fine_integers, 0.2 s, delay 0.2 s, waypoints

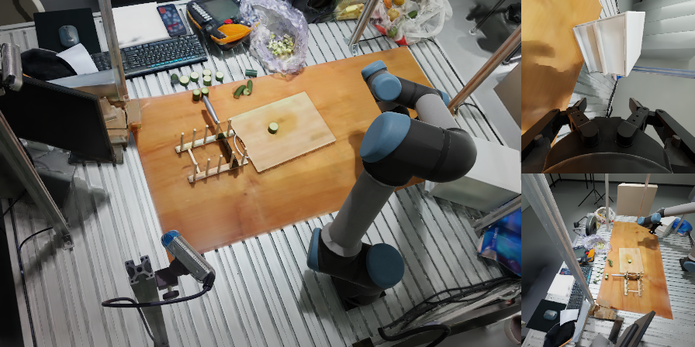R 321 -301 190, -79 -35 -50, -41 -29 86, 85. Camera -106 603 1348, 36 -29 -88, -35 -92 16
32127,-30109,18970,18882,-10981,-7457,8493

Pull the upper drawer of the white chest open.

31315,-39566,11832,16646,-8702,-8303,8493
